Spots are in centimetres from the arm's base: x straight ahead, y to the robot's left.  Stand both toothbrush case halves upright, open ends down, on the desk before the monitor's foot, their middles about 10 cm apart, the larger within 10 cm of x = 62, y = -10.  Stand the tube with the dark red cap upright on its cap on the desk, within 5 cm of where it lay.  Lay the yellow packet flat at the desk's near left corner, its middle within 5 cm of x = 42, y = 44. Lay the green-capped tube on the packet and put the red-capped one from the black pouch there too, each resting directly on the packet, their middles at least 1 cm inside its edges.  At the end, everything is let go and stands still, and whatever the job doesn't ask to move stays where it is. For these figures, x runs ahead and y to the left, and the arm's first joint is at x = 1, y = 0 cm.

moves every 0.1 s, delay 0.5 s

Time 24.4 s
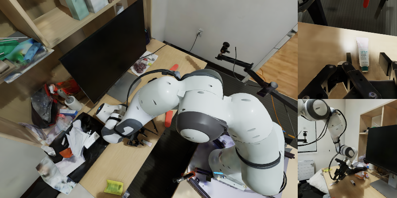C562 R491725296560575473459499409050e534589293

R499510499
R499510499
R498509499
R498509499
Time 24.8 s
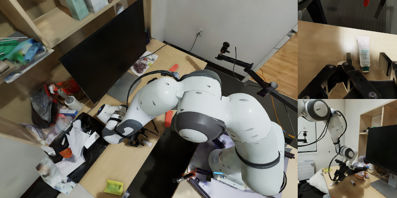C562 R492727296560575473459499409050e534590293

R500500500500500500500
hold
hold
hold
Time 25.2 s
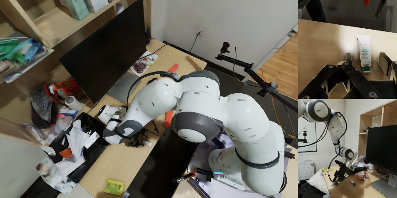C562 R492729296560575473459499409050e533591294

R500499500
R500498499
R500498499500500500460
R500498499500500500460
R500498499500500500462
R501499498500500500472
R501500498500500500481
R501500498500500500489
R501500498500500500494
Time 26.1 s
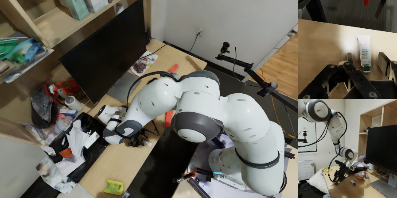C562 R492728296560575473459499409038e533591294

R501500498500500500494
R501500499500500500494
hold
hold
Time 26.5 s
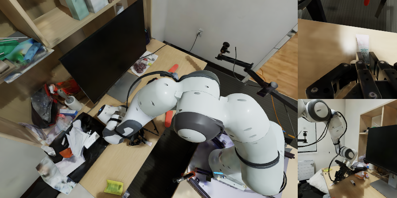C562 R492728296560575473459499409016e533591294

hold
hold
R501500499500501500485
hold
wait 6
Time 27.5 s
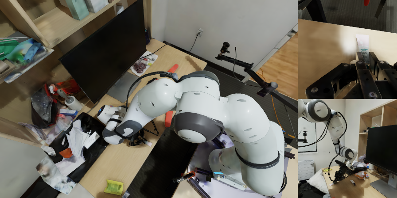C562 R492728296560575473459499409016e533591293

hold
R500496499
R500492499500502500490
R496487494500505500490
R492482489500508501490
R484477479501513500490
R478473471502518500490
R470474458502523499490
R464476448502526499490
R459481442502528499490
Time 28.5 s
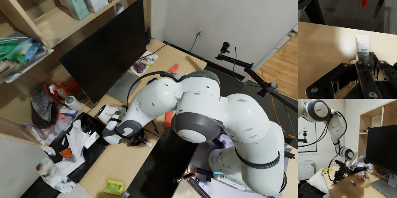C562 R492728294559575470456498410016e533590293

R455486440502529499490
R454489442502530499490
R453490445501530499490
R452490449501531499490
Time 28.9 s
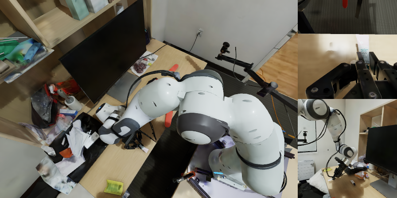C562 R484722283551575458439497421016e534588291

R451490451501531499490
R451491454501531498490
R451492455501530498490
R456496460500528498490
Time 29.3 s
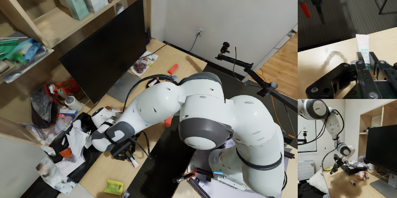C562 R471720265537575446419498441016e534587288

R460501464500526498490
R468506472500522498490
R474510478499519498490
R481512486499514499490
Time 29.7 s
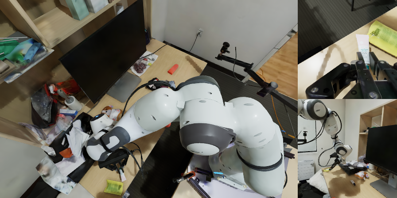C562 R459719252521576438406498465016e533587285

R486512491498510499490
R489509494498506499490
R490504495498504499490
R490500495498503499490
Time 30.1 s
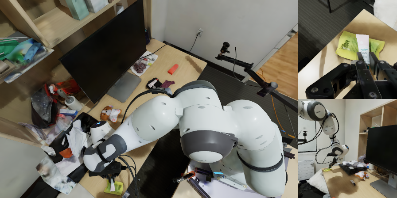C562 R448720241505577436400498491016e531587282

R489497495498503500490
R489496495498502500490
R489496495
R490496495
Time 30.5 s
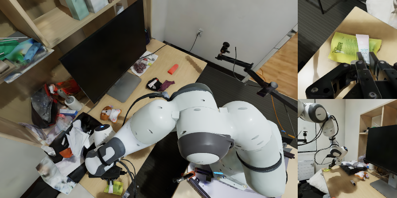C562 R447724240501577436400499497016e530589281

R490497495
R492498497
R495500500
R498501501
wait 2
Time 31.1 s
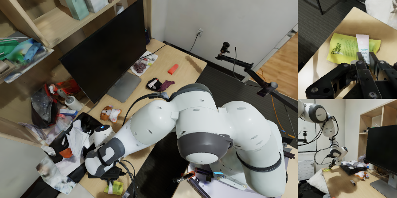C562 R446724239500576435400499498016e530590282

R502499500
R502499500
R502499500
R502499500
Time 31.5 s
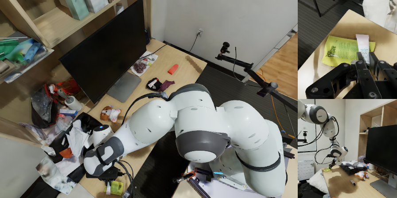C562 R444724239499575434400499500016e529591282

R502499500
R502499500
R502499500
R502499500
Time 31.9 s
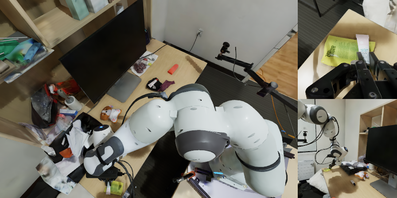C562 R444724239500575434400499499016e529591282

R502499500
R502499500
R502499500
R502499500
R502499500
hold
R501499501500500500527
R501499501500500500527
R501499501500500500526
R501499501500500500517
R501499501500500500509
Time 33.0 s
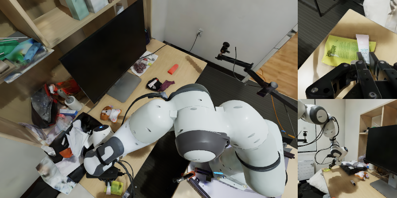C562 R445724239500575434400499499016e529591282

hold
hold
hold
hold
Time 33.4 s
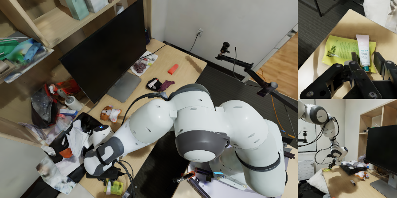C562 R445724238500575434400499499037e529591282

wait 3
R502496501
R504493501
R505485505
R505479507500501500500
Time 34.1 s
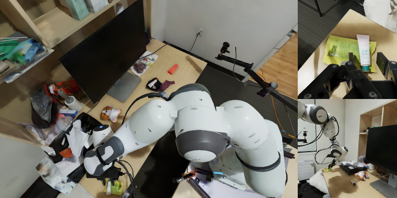C562 R445724239500575434400499499042e530590282

R509472516501503500508
R513468524501504500507
R522467537501506500505
R529468546501508500500
R538471556501511500500
R545474562501512501500
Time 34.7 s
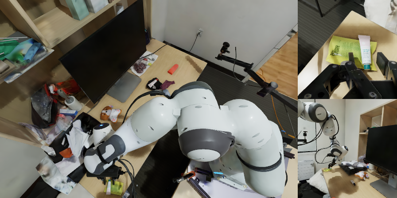C562 R446720240500576434400499499043e532588283

R549476565501512501500
R551477565501511502500
R550476564501511502500
R548476563501511503500
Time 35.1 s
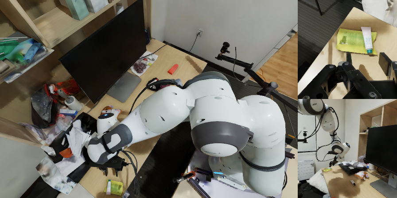C562 R451712252497577436400500505049e539579285

R546476563501511503500
R545476563502511503500
R543478564502510503500
R540480565502510503500
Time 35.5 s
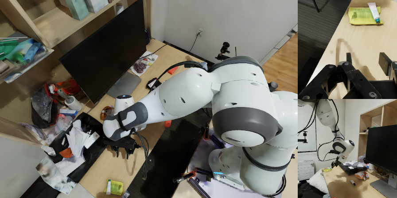C562 R465706273490578438402502518049e551570288

R536485569502509502500
R532491572502509501500
R526498576502508501500
R519504580502508501500
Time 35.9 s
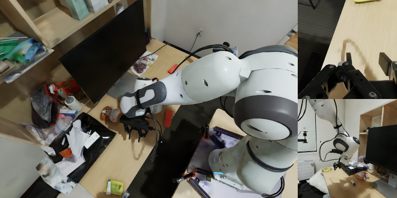C562 R480700295482579441405502531049e562563289

R512509584502507501500
R508515588501507501500
R506521590501507501500
R505524592501507501500
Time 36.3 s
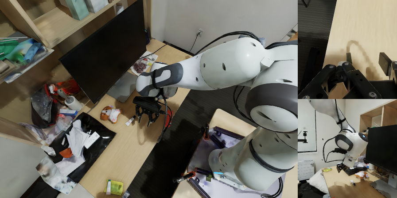C562 R492695316475580445410502544049e569560290

R506525593501507501500
R506525594501506500500
R506525594501506500500
R505525595501507500500
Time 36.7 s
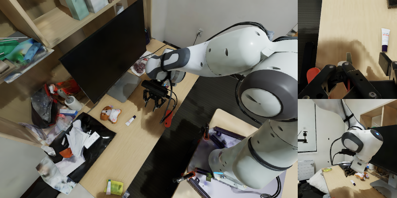C562 R500694342467581451417501556049e571563298

R505526592500507500500
R504528589500507499500
R501528577500506499500
R499529567500505499500
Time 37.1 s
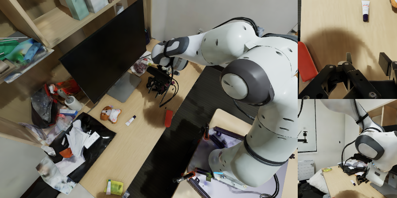C562 R505698367462581455423500564049e569571310

R495527549499503499500
R493524537
R491519524
R491515516
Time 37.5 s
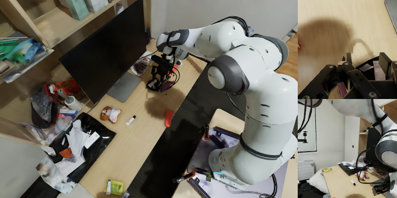C562 R509701389459581459429499570049e568580320

R492512511
R493510508
R494510507
R495510506
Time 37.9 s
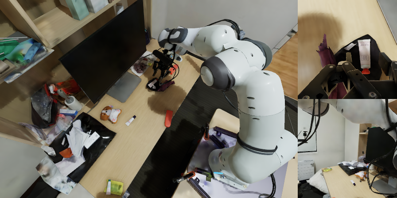C562 R510705401457581461432500574049e568589328

R496507505
R497504503
R497500501
R498498500
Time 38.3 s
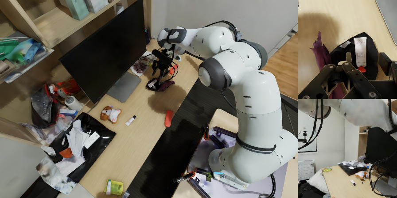C562 R509707404457581460432500573049e567593330

R499497499
R501498499
R501498498
R501498498
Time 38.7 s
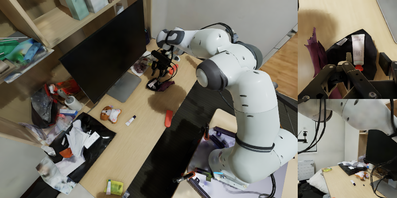C562 R509710405458581460432501573049e566595331

R501498498
R501498498
R501498498
R501498498
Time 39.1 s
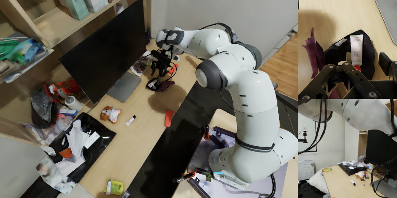C562 R508709405458582460431500573049e566596331

R501498498
R501498498
R501498498
R501499498
R501499498
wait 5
R499503500501501500500
R499506498
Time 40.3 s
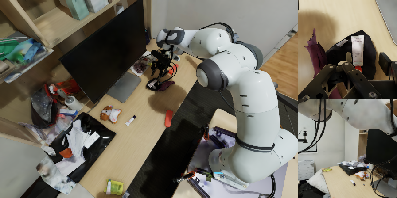C562 R508709405458581460432501573049e566595331

R499508496
R498509496
R497508497502502500500
R497508498
R497508498
R497508498
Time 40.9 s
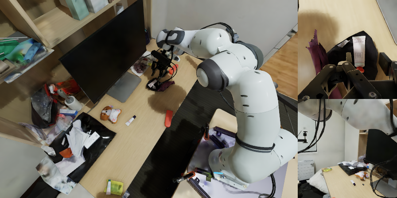C562 R508710403458581459432501573049e566595331

R496509499
R496510501
R496508502
R496509503
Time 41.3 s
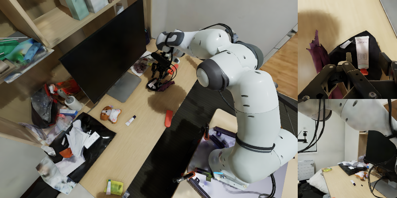C562 R508712402458581460432502574049e566594331

R496511504
R496511505
R496513505
R495514506
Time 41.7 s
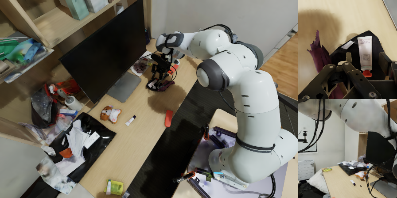C562 R509713401458582460433502574049e566594330

R495513506502501502500
R495512507502501502500
R495511507502500502500
R495510507502500502500
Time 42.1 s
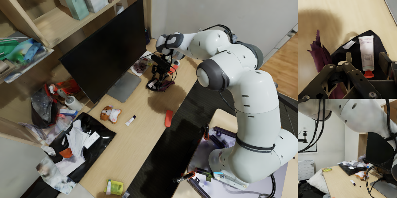C562 R509714400459582460433503574049e566594330

R495509507502500502500
R495509507502500502500
R495508507502500502500
R496506506
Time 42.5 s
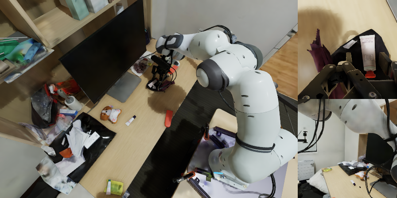C562 R509716400459582460433503574049e566595331

R497503505
R498501504
R500499503
hold
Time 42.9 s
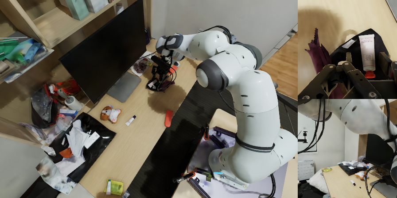C562 R509717400458581460434502575049e566595331

hold
hold
R501500498
R500500498
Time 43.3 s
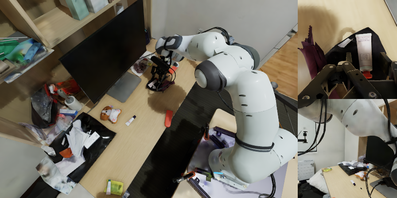C562 R507718401457581461433500575049e565597332

R500500497
R500499498
R500499498
R501499498
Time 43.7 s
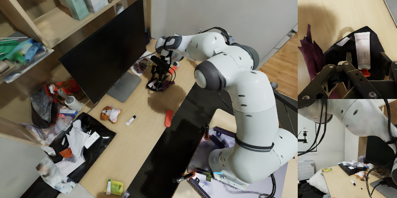C562 R507718402457582462433500574049e565597331

R501499498
R501499498
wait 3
R500500500500500500460
R500500500500500500460
R500500500500500500460
R500500500500500500463
R500500500500500500473
R500500500500500500479
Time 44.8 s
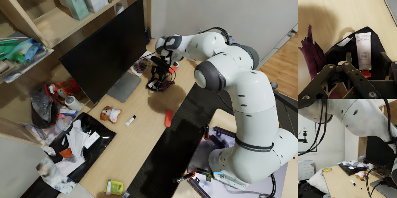C562 R508718402457582461433500574048e565597331

R500500500500500500480
R500500500500500500480
hold
hold
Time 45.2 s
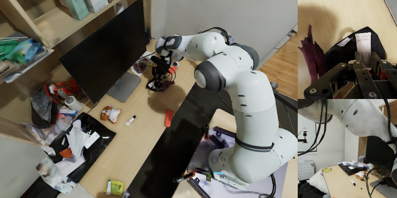C562 R508718402457582461433500574021e565597331

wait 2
R500496500
R500491500
R500480499500498500490
R500469499
R499459492500495500490
R499454485501494499490
R497459469501492498490
R495466454501491497490
R492479435501489497490
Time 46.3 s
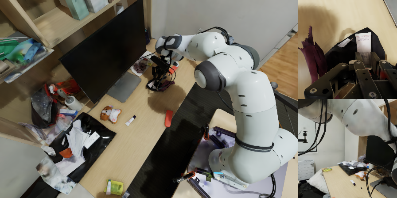C562 R507717401457581461433500574020e565596331

R490488421501488498490
R489496413502487498490
R490500410503487498490
R490501409504487498490
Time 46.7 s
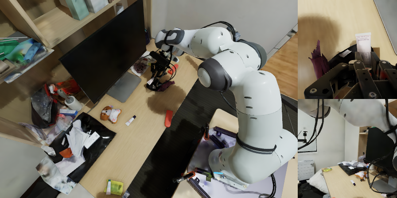C562 R505705398457581459429499571020e566590327

R491501410504487499490
R491500412504487499490
R491499413504487499490
R490499415505487500490
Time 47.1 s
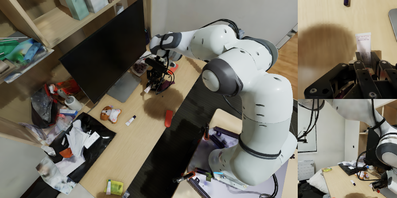C562 R499702374464580452421501561020e564579317

R488499416505487500490
R486499417505488501490
R483499418504489501490
R479499420504490502490
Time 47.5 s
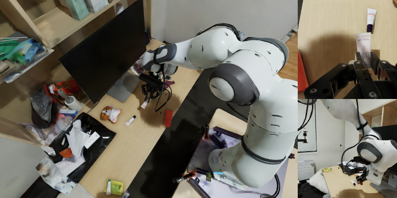C562 R494704350470580447414502552020e563573309

R477500423504490502490
R473500424504491501490
R470501426504492501490
R468501426503493501490
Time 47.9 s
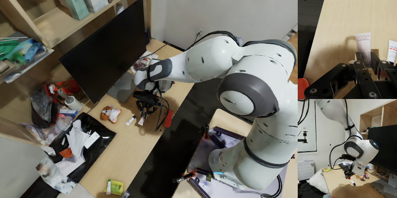C562 R488705321479580444408502538020e561567299

R466501427503494500490
R465502427503494500490
R463504427503494500490
R461506427502494500490
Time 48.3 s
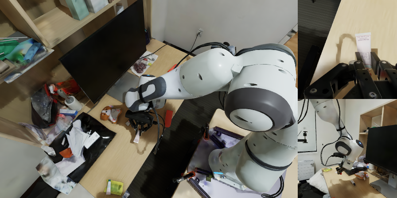C562 R482706299484580442404501528020e559565292

R457508427502494500490
R457512432501494501490
R457516436501494501490
R463523448501494500490
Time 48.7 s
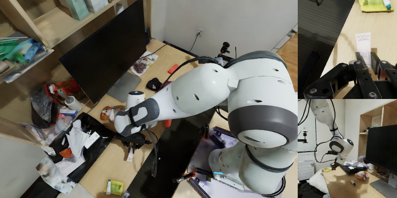C562 R473706275489581442402501519020e555566285

R467529459502494500490
R474535474502495500490
R478537485502496500490
R483534494
